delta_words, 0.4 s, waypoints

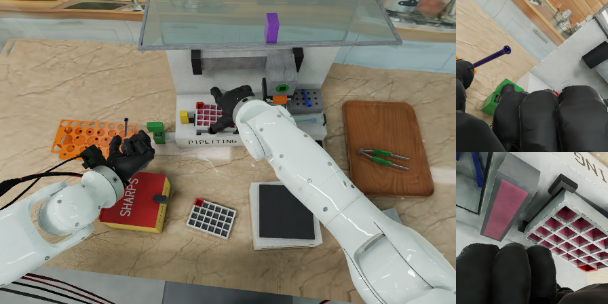R 5 699 420, -29 96 1, 0 1 -100, 89, tips -67 -86 183, -53 -211 202, -24 -119 108, -11 -113 98, 0 -120 88. L -228 648 334, -42 20 89, 89 26 36, 37, tips -48 129 201, -38 170 196, -32 128 106, -16 126 95, -5 130 83. Camera 777, 1 91 41, 100 -1 0

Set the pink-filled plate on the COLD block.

R left 2 down 5 near 2 tipaway 0 close 69t520493507i524526506r500500500 L tipaway 0 close 1t500500500i500500500
